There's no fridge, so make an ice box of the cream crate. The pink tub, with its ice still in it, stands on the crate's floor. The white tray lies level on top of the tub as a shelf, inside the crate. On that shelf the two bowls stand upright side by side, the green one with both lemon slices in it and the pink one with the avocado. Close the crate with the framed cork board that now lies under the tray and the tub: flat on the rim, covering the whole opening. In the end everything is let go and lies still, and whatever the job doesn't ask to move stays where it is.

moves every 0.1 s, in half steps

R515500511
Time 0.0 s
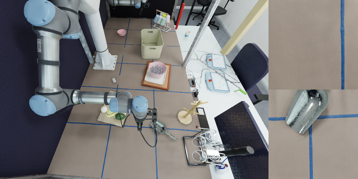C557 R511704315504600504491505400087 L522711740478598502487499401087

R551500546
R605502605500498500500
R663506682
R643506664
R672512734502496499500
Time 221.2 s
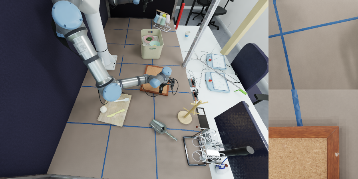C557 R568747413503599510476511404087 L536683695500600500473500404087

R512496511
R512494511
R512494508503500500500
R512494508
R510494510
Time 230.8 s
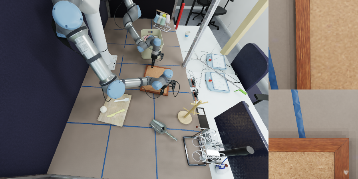C557 R572754414503599512476512404087 L556754504497599489476488404087

R501524502 L499524498
R501522502 L499522498
R501522502 L499520498
R500520503 L499520498
R500516503 L500516500
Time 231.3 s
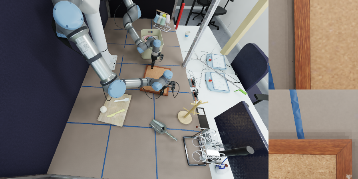C557 R573757415503599512476512404087 L556757504497599489476488404087

R500516503 L500514500
R498514501 L500514500
R498514501 L500514500
R500510503 L499510496
R499508506 L501508494
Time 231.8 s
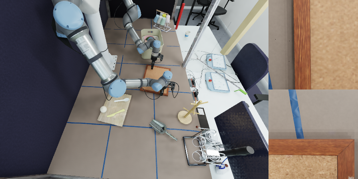C557 R573759415503599512476512404087 L556759504497599489476488404087

R501506507 L499504493
R502504509 L499504493
R502502509 L498502491
R501502507 L499502493
R501502507 L499502493
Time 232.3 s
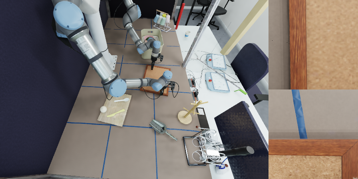C557 R573760416503599512476512404087 L556759503497599489476488404087

R501502507 L499502493
R499502508 L499502493
R499502508 L499502493
R499502508 L499500493
R499502508 L499500493
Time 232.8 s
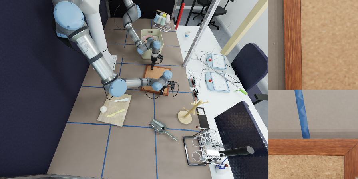C557 R573760417503599511476512404087 L556759502497599489476488404087

R500500510 L499500493
R500500510 L498500491
R500500510 L496500493
R499500508 L496500493
R499500508 L496500493
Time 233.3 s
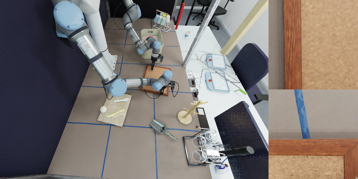C557 R573760417503599511475511404088 L556760501497599489476489403088

R499500508 L496500493
R499500508 L496498493
R499500508 L496498493
R499500508 L496498493
R499500508 L496498493
R499500508 L496498493
R499500508 L496498493
R499500508 L496498493
R499500508 L496498493
R499500508 L496498493
R499500511 L496498493
R499500511 L497498490
R497498513 L497498490
R499498514 L497496490
R499496514 L497496487
R497496515 L497494487
R497492515 L497492487
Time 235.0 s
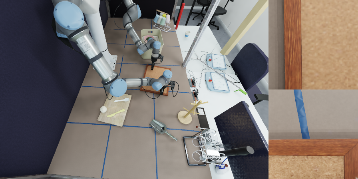C557 R573760417503599511475511404088 L556760501497599490476489403088

R498490517 L497488487
R497484515 L497482487
R499480514 L497476487
R499472514 L499468486
R500466516 L500462487
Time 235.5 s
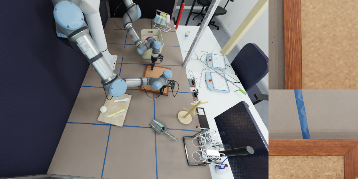C557 R573758417503599510475511404088 L556758501497599490477490403088

R500470516 L500466487
R500478516 L500474487
R500484516 L500480487
R500490516 L500486487
R498492517 L498488488
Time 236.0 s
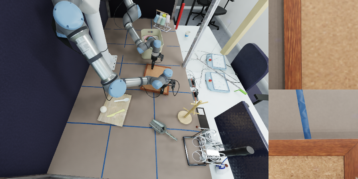C557 R573756417503599510475511404088 L556756501497599490477490403088

R498492517 L498490488
R498494517 L498490488
R498494517 L500490487
R500494516 L500490487
R500494516 L500490487
R500494516 L500490487
R499494514 L500490487
R499494514 L500490487
R500494516 L500492487
R500482518 L500480490
R498470520 L499468493
R498460523 L499456496
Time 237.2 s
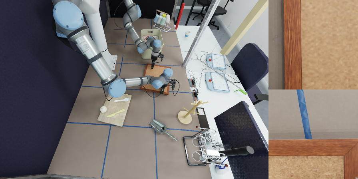C557 R573754417503599510475511404088 L556755501497599490477490403088

R498454525 L497452497
R496452527 L499448498
R497450528 L499446498
R497448528 L499444498
R497448528 L499446498
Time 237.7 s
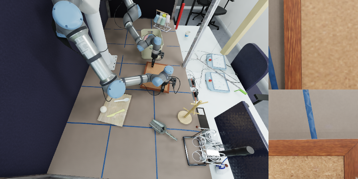C557 R573748418503599510475511404088 L556748503497599490477490403088

R497448528 L499444498
R497448528 L499444498
R497446528 L499444498
R497448528 L499446498
R497448528 L497444500
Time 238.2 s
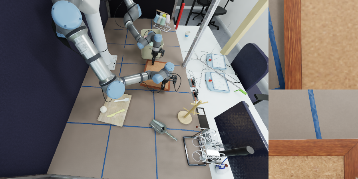C557 R573741420503599510475510404088 L556741504497599490477490403088

R496448529 L497444500
R497448531 L497444500
R496448529 L497446500
R496448529 L497446500
R496448529 L497446500
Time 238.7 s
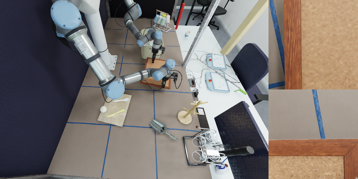C557 R573734421503599510475510404088 L555734506497599490477490403088

R496446529 L498444501
R496448529 L498446501
R497448531 L498446501
R497448531 L498446501
R499446530 L498446501
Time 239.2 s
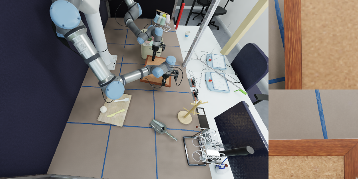C557 R572728423503599510475510404088 L555727507497599490477490403088

R500446531 L498448501
R500446531 L500448503
R500446534 L498446504
R500444534 L498446504
R498446535 L497448505
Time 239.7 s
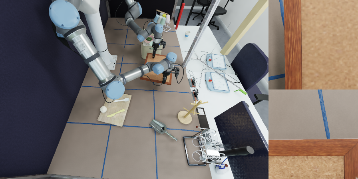C557 R572721424503599510475510404088 L555720509497599490477490403088

R499446537 L498448507496500498500
R499446540 L496450508
R499448543504496499500 L496450511
R499450543504496499500 L496452511
R498450545504496499500 L496452514
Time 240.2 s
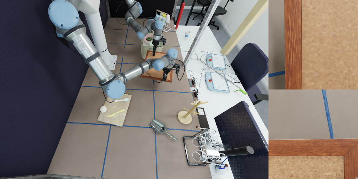C557 R572714427503599510475511404088 L555713511497599490477489403088

R498450548504496499500 L496454517
R499452550 L495454519
R498454551 L495456519
R498456554 L495458522497500500500
R499456555503496500500 L495460525
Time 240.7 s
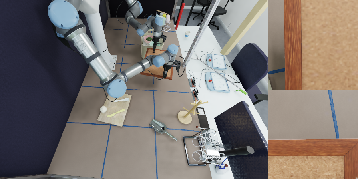C557 R572708431503599511475511404088 L555708515498599489478489403088

R499458558 L494462528
R499460558503494500500 L494464528
R498464561503494500500 L494468531498500501500
R498466564504494499500 L493470532
R497470565503494500500 L492472535498498501500
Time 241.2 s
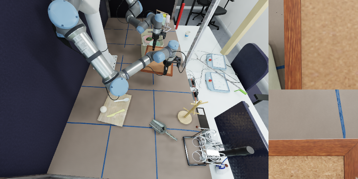C557 R573704437503599511477511403088 L554703521497599490478489403088

R497472565 L492474535
R498476567 L492476535
R496478568 L494478536
R498480569 L492480538
R496482568503496497500 L492482538497500500500
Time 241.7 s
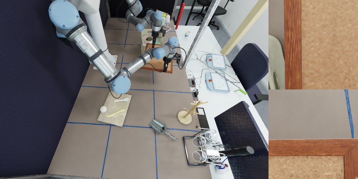C557 R573701443502599511478511403088 L553700527497599490480489403088

R498484569503494497500 L492484538
R496486571503494497500 L492488538497498500500
R496488571503494500500 L492490540
R496488571503494500500 L493490539
R496492571 L493492539
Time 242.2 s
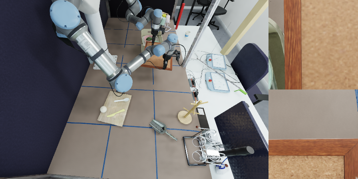C557 R573699450503599511479511403088 L552699534497599490481489402088

R496494571 L493492539497498500500
R497496572 L492494540
R496496571503496500500 L491494539
R496496571 L491496539
R496496571503494500500 L491496539497498500500
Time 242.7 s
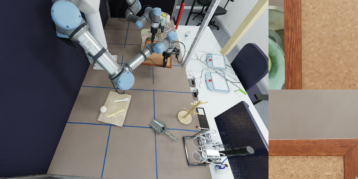C557 R573699458502599511480511403088 L551699541497599489482489402088

R496496571503494500500 L492496540
R496496571503494500500 L493496539
R496496571 L493496539
R496496571 L493496539497498500500
R496496571 L492496540
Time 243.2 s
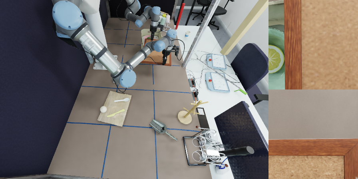C557 R573700465502599511482511402088 L550699548498599489484489402088

R496496571503496500500 L492494538
R496496571 L491494539
R496496571502494499500 L493494539499498498500
R496496571502494499500 L492496540
R496496571503494500500 L493496539
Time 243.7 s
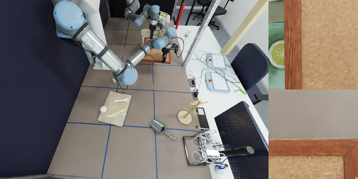C557 R573700472502599511483511402088 L549699555498599489485489402088

R496496571503494500500 L493496539
R496496571503494500500 L493496539497498500500
R495496572503494500500 L493496539
R496496571 L493496539
R496496571 L493496539
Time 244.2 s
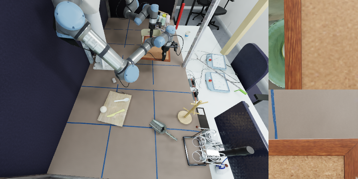C557 R573700480502599511485511402088 L548700562498599490487489401088

R496496571 L493496539497498500500
R496496571503496500500 L493496539
R495496569 L492496538
R495496569503494500500 L492494538
R493496570503494500500 L492494538496498498500
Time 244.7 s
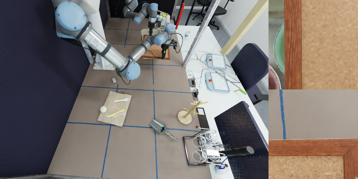C557 R574700487501599511486511402088 L547700569498599489488489401088

R493496570503494500500 L493494539
R495496569503494500500 L492494538
R495496569503494500500 L493496539
R495496569503494500500 L493496539499498498500
R495496569504494499500 L493496539
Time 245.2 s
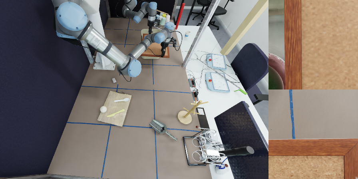C557 R574700494501599511488511401088 L546700576498599489490489401088

R495496569 L493496539
R495496569 L493496539
R493494570 L493496539
R493494570502496499500 L493496539497500500500
R495494569 L493496539
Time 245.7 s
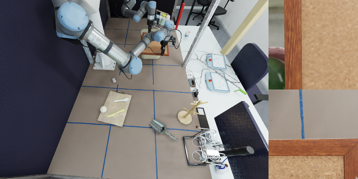C557 R574701502501599511489511401088 L545700583499599490491490401088

R495494569503494500500 L493496539497498500500
R495496569503494500500 L493494539
R495496569503494500500 L493494539
R495496569503494500500 L495494538
R495496569503494500500 L495496538497500500500
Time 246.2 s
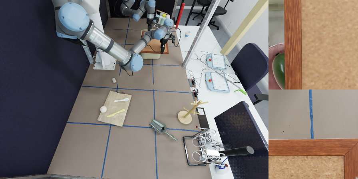C557 R574701509501599511490511401088 L544700590499599490493489401088

R493496570 L495496538
R493494570 L493496539496498498500
R492494569 L492496538
R492494569503494500500 L492496538
R492494569503494500500 L492496538
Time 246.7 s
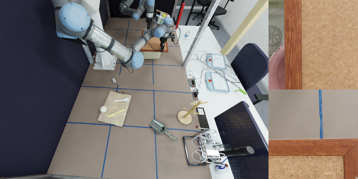C557 R574701516501599511492511401088 L543700597499599489494489401088

R493494570503494500500 L493496539497498500500
R495494569503494500500 L495494538
R493494570503494500500 L495494538
R492496569503494500500 L495494538
R492496569504494499500 L493496539
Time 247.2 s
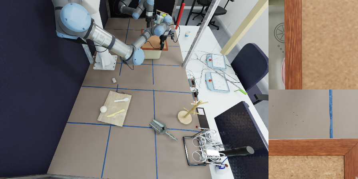C557 R574701524501599511493511401088 L542700603499599489496489401088

R492496569504496499500 L494496536499500498500
R492494569 L492496538
R492494569503496500500 L493496539499498498500
R493494570 L493496539
R492494569503494500500 L495496538
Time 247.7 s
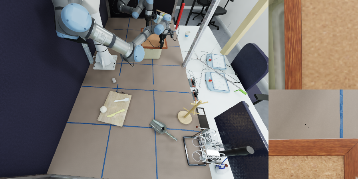C557 R574701531501599511495511401088 L541701610499599489497489401088

R492494569503494500500 L495496538
R492494569503494500500 L495496538497500500500
R492494569503494500500 L495496538
R494494568503494500500 L494496536496498498500
R493494558 L496494527
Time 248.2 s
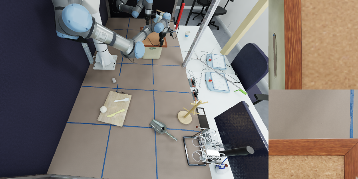C557 R575702538500599511496511401088 L540701617499599489498489401088

R493494555 L496496524
R491496552 L497498521
R491498552 L497498521
R490498550 L497500521
R491498549 L497500518
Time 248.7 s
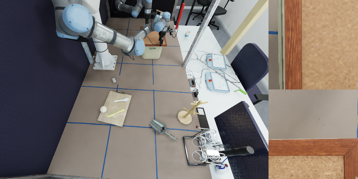C557 R575702543500599511497511401088 L539701622500599489499489401088

R491498546 L496500517
R492496543504496499500 L497498513
R492500538 L498502510497500500500
R491502533 L498504504
R490504529 L498506501
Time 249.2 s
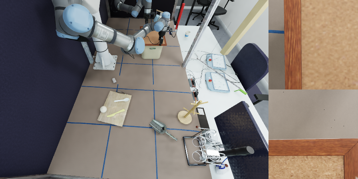C557 R575703546501599511497511401088 L538702624500599489500489401088

R490506526 L500508500
R490506526 L500510497
R492504525 L500510497
R491504523 L499510496
R491502523 L499508496
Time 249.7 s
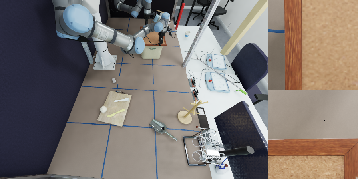C557 R575705547501599511498511401088 L538704625500599489500489401088

R491502523 L499508496
R491500523 L501508494
R491500523 L501508494
R491500523 L501506494
R491500523 L501506494
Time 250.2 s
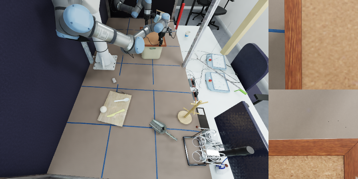C557 R575706547501599511498511401088 L538705626500599489500489401088

R491500523 L499506496
R491500523 L499506496
R491500523 L499506496
R491500523 L501506494
R491500523 L501506494
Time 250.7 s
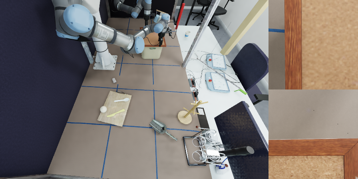C557 R575708548501599511498511401088 L538706626500599489500489401088

R491498520 L501504494
R491496520 L501502494
R491494520 L501500494
R491492520 L501498494
R491492520 L501498494
R491492520 L499498493
R491492520 L501498492
R491494520 L501498492
R491494520 L501498492
R491492520 L501498492
R491492520 L501498492
R490492519 L501498492
R490492519 L501498492
R492494512 L502498499
R494496505 L501498504
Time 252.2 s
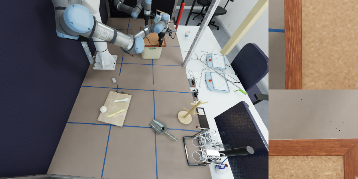C557 R575708548501599511498511401088 L538707626500599489500489401088

R496498498 L500500510
R500502490 L501498514
R500492484 L501488517
R502480480 L501478520
R504470476 L501468523
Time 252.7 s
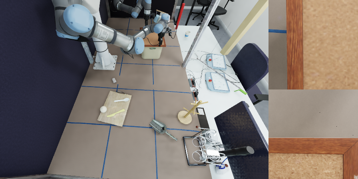C557 R574706548500599513499513401087 L538706628500599488499488401087

R504464473 L501462523
R504460476 L501458523
R504458476 L501456523
R504458476 L499456521
R502458475 L499456521
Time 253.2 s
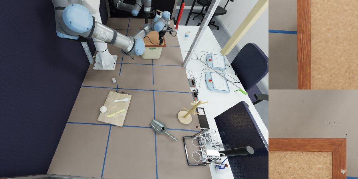C557 R574700545500599513499513401087 L538699630500599488499488401087

R502458475 L499456521
R502458475 L501456520
R502458475 L501456520
R502456475 L501454520
R504456476 L501454520
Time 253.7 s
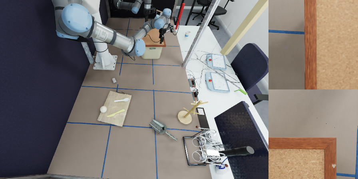C557 R574694542500599513499513401087 L538693633500599488499488401087

R504456476 L501454520
R502468480 L503464516
R503480485 L502476512
R503490487 L501486507
R502496490 L501492504
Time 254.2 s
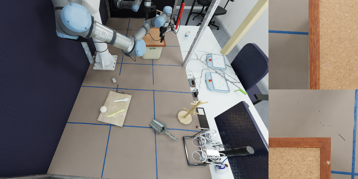C557 R574689541500599513499513401087 L538688635500599488499488401087

R504498492 L503496503
R502500493 L501496502
R503500495
R502500496
hold
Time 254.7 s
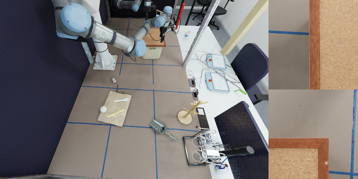C557 R574689540500599513499513401087 L538688635500599488499488401087

hold
hold
hold
hold
hold
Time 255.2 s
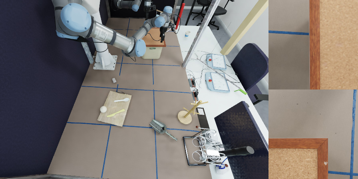C557 R575689540500599513499513401087 L538688636500599488499488401087

hold
hold
hold
hold
hold
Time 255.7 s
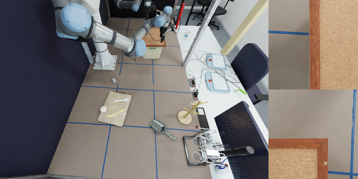C557 R575689540500599513499513401087 L538688635500599488499488401087

hold
hold
hold
